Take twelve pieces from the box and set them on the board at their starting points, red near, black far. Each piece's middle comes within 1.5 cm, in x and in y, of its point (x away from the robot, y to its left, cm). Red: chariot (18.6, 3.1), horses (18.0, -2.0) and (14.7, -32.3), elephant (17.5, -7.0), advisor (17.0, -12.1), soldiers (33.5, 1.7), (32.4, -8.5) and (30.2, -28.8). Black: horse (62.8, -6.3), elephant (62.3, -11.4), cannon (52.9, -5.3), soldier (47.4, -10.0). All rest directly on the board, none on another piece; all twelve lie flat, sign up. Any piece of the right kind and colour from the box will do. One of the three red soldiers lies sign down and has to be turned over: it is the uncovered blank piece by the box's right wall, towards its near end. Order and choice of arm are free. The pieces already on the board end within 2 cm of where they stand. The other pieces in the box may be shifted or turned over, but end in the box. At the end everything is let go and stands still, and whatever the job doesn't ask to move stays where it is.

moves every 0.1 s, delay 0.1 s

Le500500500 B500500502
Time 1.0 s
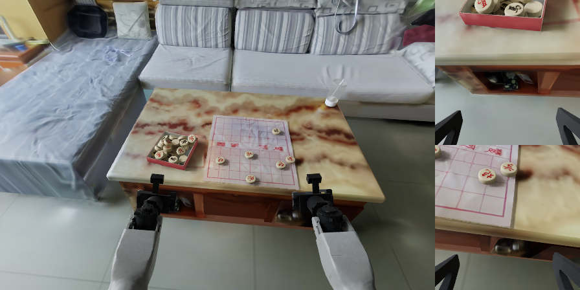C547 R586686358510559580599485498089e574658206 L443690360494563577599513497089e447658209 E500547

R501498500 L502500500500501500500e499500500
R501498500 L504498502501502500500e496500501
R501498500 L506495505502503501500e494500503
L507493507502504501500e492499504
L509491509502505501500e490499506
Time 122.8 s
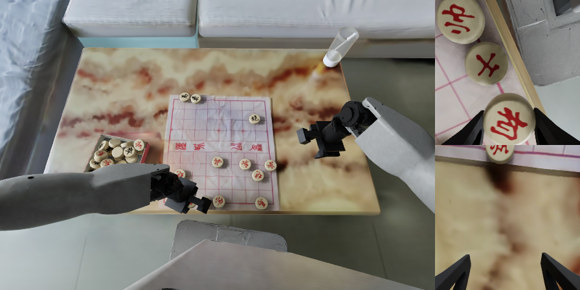C568 R583675316486599494490504599067e645610225 L478698272524596487458498409046e373598248 E508568

hold
hold
L500504499
L501506499
L501509499
L501509499
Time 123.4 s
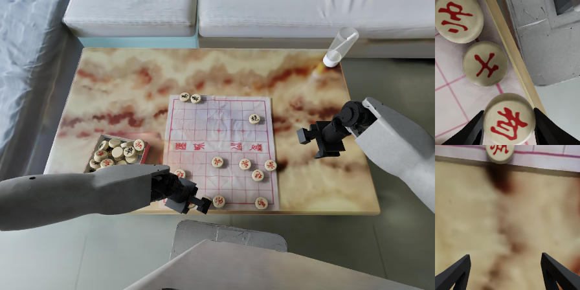C568 R583675316486599494490504599067e645610225 L478700272524596487458498409046e373599247 E508568

L500508499
L500507500
L501508500
L501506500
L501505500
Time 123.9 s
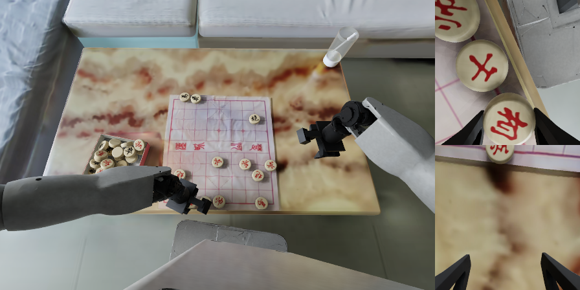C568 R583675316486599494490504599067e645610225 L478704272524596487458498409046e374601247 E508568

L501505502
L500504502500500500523
L501501501500500500523
L501500500500501500515
hold
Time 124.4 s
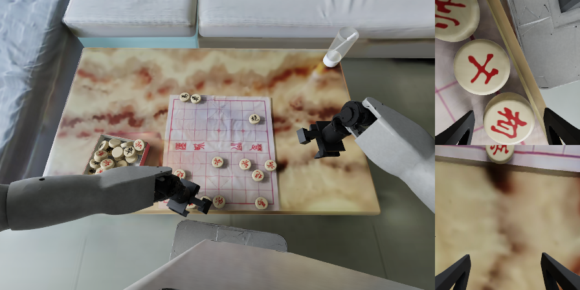C568 R583675316486599494490504599067e645610225 L478705272524596487458498409066e375602248 E508568

hold
hold
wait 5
L499496503
L499492506
L499490505
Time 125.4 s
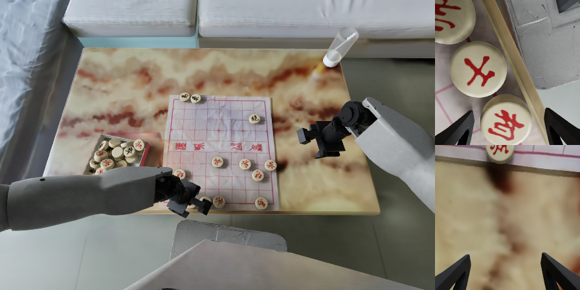C568 R583675316486599494490504599067e645610225 L478705272523596486457497410067e375601248 E508568

L499488505
L496480505
L493473504500502501500
L482475512500506504500
L472480520500508505500
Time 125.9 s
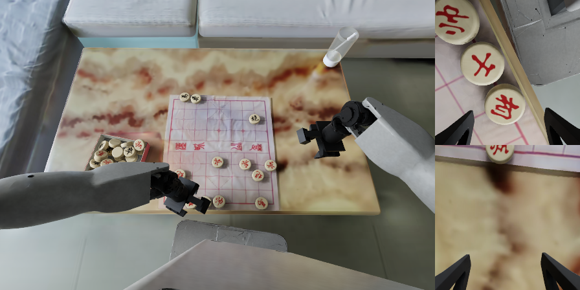C568 R583675316486599494490504599067e645610225 L477697272522596484454495411067e372597248 E508568

L469483523501509505500
L466488521500508505500
L466492520499509505500
L465494521499509506500
L475496516501505504500
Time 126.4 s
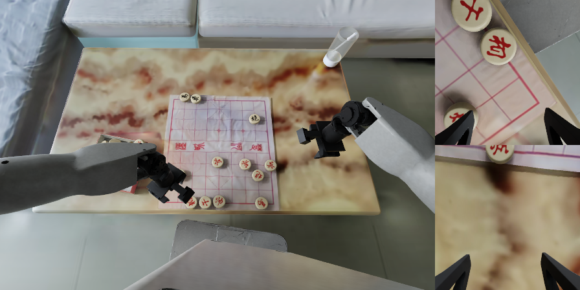C568 R583675316486599494490504599067e645610225 L462690281511597479441490420067e368589251 E508568

L476496516501505503500
L471497516499508504500
L464497520499509506500
L474498517500505504500
L476496517500506504495
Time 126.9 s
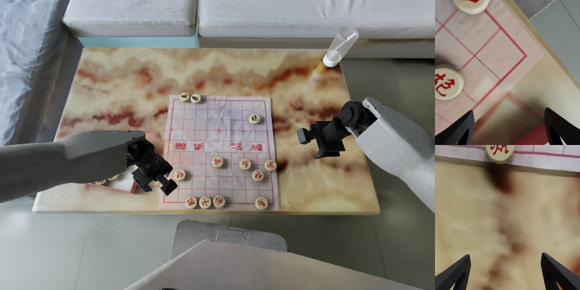C568 R583675316486599494490504599067e645610225 L448689288501597477432484428067e367584251 E508568

L472496517499508505495
L466496521500509505490
L476497517501505503490
L474497515500505504492
L471497516499508505500
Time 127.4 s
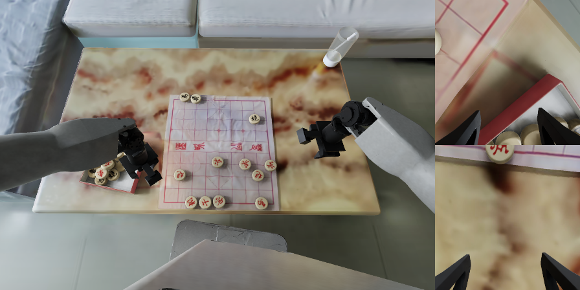C568 R583675316486599494490504599067e645610225 L436688296492597476425479438053e365580252 E508568

L466497520499509505500
L477496516500506503500
L475496515500506504500
L471496516499508505500
L466496520499509505500
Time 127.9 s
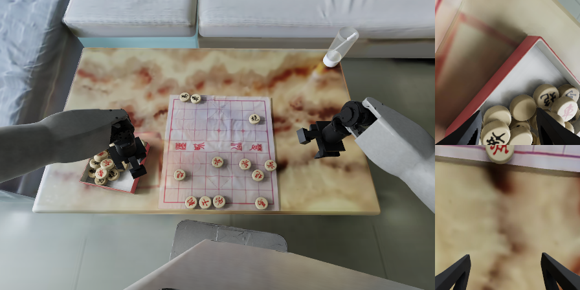C568 R583675316486599494490504599067e645610225 L423686303482595476418472450052e365578253 E508568

L476497515500505504500
L475497514500505504500
L471498515499508504500
L465498518499509505500
L466497519499508505500
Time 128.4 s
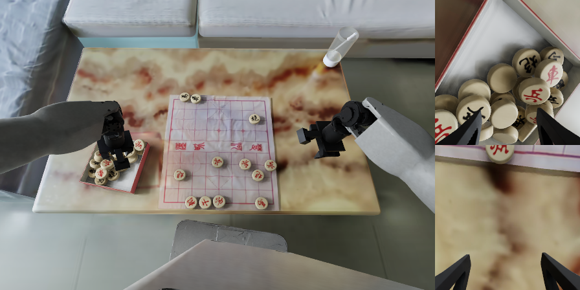C568 R583675316486599494490504599067e645610225 L410685310472593477414465462052e365577253 E508568

L470498516499507505500
L476499512499505504500
L486500507500503502500
L489503504500503502500
L489506502500504502500
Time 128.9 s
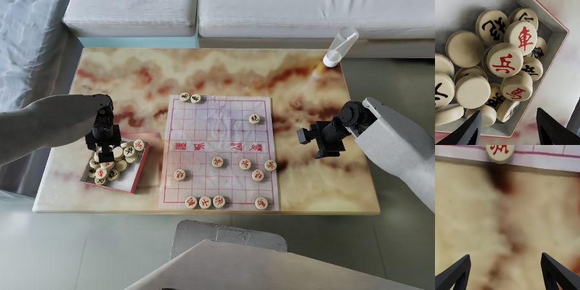C568 R583675316486599494490504599067e645610225 L398685317464591479413459471052e365576254 E508568

L489507502499503502500
L493505501
L497506501
L498507499
L497508498
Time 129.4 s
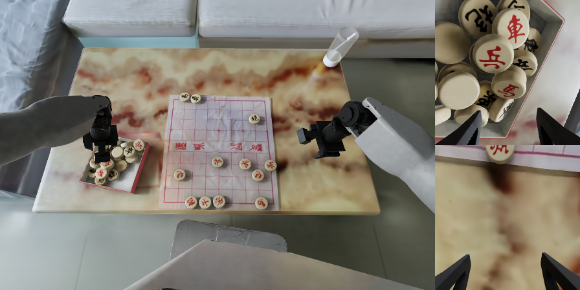C568 R583675316486599494490504599067e645610225 L394687318461590480414457474052e365577254 E508568

L498506498
L498505498
L498506498
L499504498
L500502498
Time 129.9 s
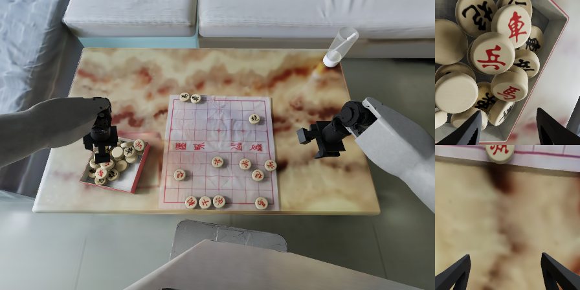C568 R583675316486599494490504599067e645610225 L393689318461590481413457474052e365578254 E508568

hold
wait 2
L498507497500502499500
L495512494500502498500
L493515491498502498500
L492514492498502498500
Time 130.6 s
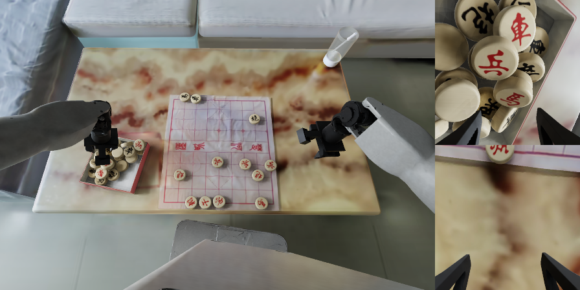C568 R583675316486599494490504599067e645610225 L393692317463591482412459476052e365578254 E508568

L494512496
L495511497
L496511497
L497510498
L498507499
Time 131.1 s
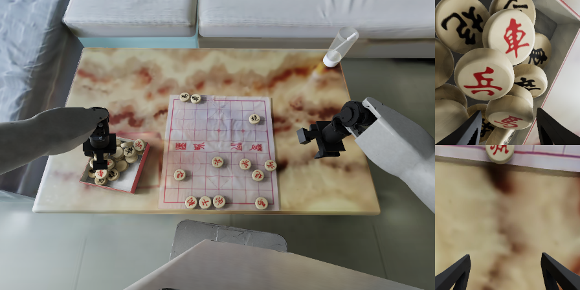C568 R583675316486599494490504599067e645610225 L390698315464591481411460478052e365579253 E508568

L498505500
L498503501
L499502501
hold
hold
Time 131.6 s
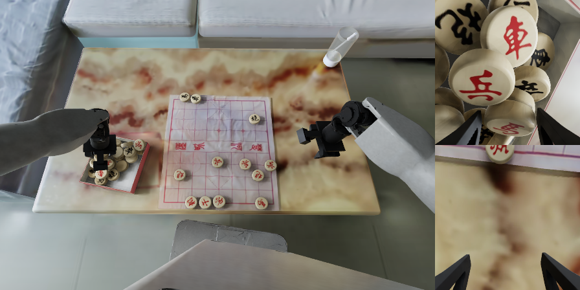C568 R583675316486599494490504599067e645610225 L389699315464591481411460478052e366580254 E508568

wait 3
L500501500500500500495
L500501500500500500495
L500500500500500500490
L500500500500500500490
L500500500500500500490
L500500500500500500495
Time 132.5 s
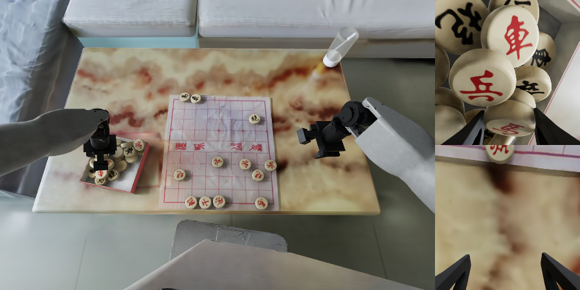C568 R583675316486599494490504599067e645610225 L389699315464591481411460478046e366580254 E508568

L500500500500500500495
L501496503500500500495
L502492505500500500505
L502489506
L502488504
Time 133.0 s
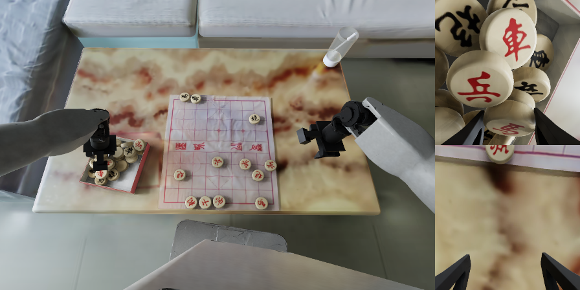C568 R583675316486599494490504599067e645610225 L389699314463591480411459478046e366580254 E508568

L503483505
L502479505
L500476504
L499475503
L499483502
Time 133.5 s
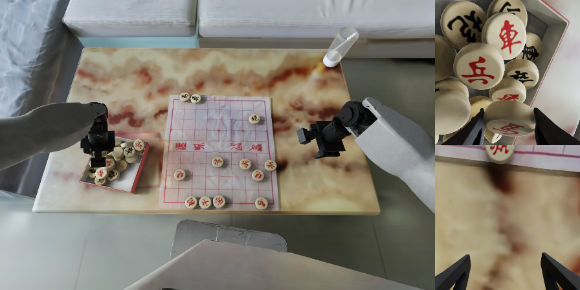C568 R583675316486599494490504599067e645610225 L390691315464591480411460479046e364577253 E508568

L499492502
L499498501
hold
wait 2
L514497493501506497500
L526495486503512494500
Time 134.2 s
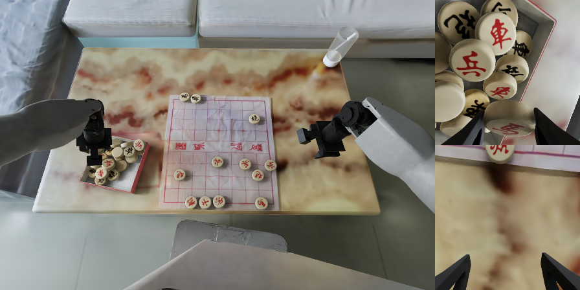C568 R583675316486599494490504599067e645610225 L390688316463591481411460479046e363575251 E508568

L523497486502510495500
L518498484502509496500
L522500481502512495500
L523499481502511495500
L524500481502511495500
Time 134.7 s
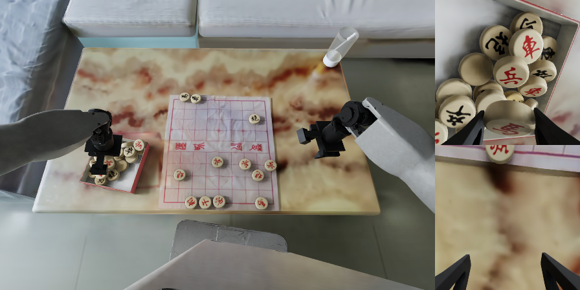C568 R583675316486599494490504599067e645610225 L404686310470595493405470496046e361572248 E508568

L526500482503513494500
L522500482502511494500
L523501481501510495500
L526501481502512494500
L524501483502511495500
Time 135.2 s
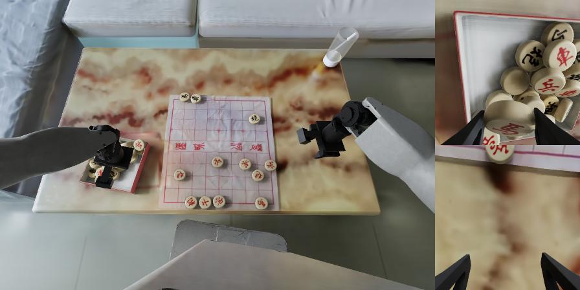C568 R583675316486599494490504599067e645610225 L416686303479598503403479514046e359570245 E508568

L525502480502511494500
L527502481503513494500
L522502483502510495500
L525503482502510494500
L528502482503513493500
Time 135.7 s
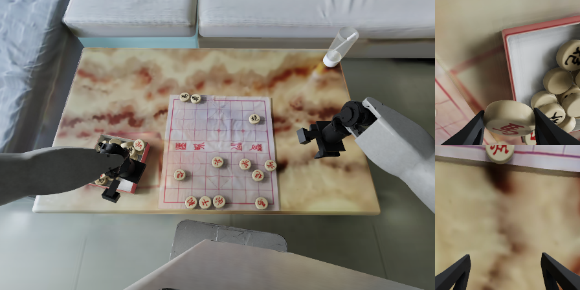C568 R583675316486599494490504599067e645610225 L429686295490599510407487534046e359570242 E508568

L524502483503511495500
L526503481502510495500
L529503482503512494500
L527502484502511493500
L528502482502511493500
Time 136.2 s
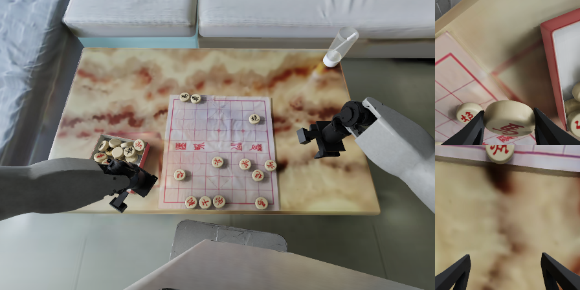C568 R583675316486599494490504599067e645610225 L442687287503599516415494552046e359571242 E508568

L528503482503512494500
L525503484502510495500
L529505481501511493500
L530506483503513493500
L525506484503511494500e503514496
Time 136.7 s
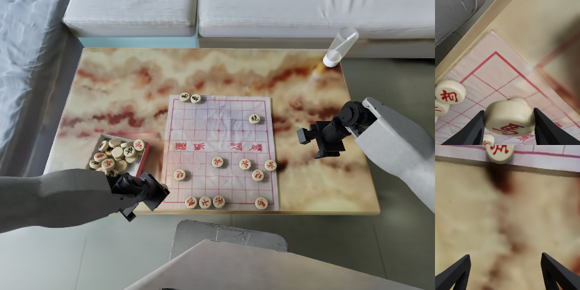C568 R583675316486599494490504599067e645610225 L454688280516597519427499569046e360575242 E508568

L522509485501509494500e504515495
L518512486502509495500
L515514483501508496500
L511511488500505497500
L506509497501503498500
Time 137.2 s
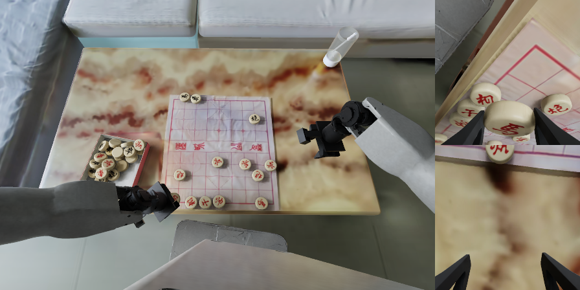C568 R583675316486599494490504599067e645610225 L464693273527595518439502579046e362580241 E508568

L501510500501502498500
L499511500500502499500
L499510500500502499500
L500508500
L501508500
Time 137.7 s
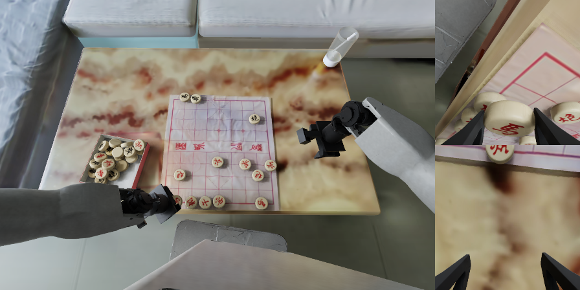C568 R583675316486599494490504599067e645610225 L465697272529594517443503582046e363582242 E508568

L500508500
L501506499
L500503499e500503495
Le500502495
L498503497
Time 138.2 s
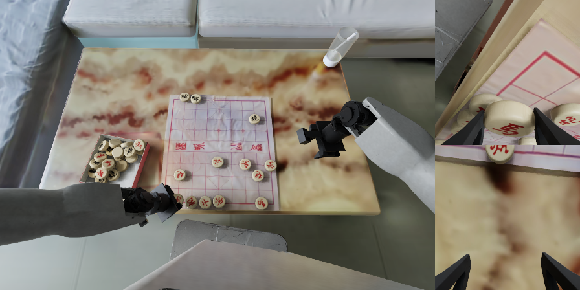C568 R583675316486599494490504599067e645610225 L465698274530594518443502582046e363584242 E508568

L498504494
L499502499
hold
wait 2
L499503499
L499505498
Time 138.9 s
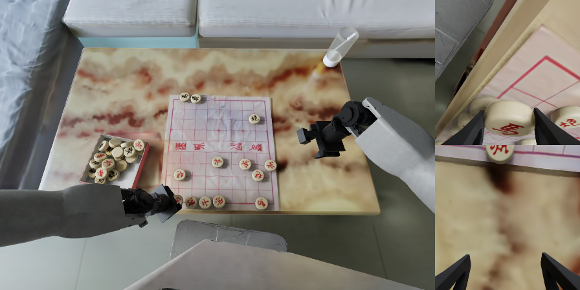C568 R583675316486599494490504599067e645610225 L465699273530594518443503582046e363584241 E508568

L499508499
L500509500
L501508499
L501507499
L501507499
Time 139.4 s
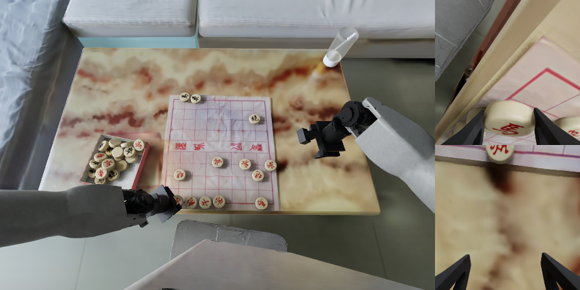C568 R583675316486599494490504599067e645610225 L464702273530594518443503582046e364586241 E508568

L501506500
L501505500
L501505501
L501504501500501500522
L501502501500501500522
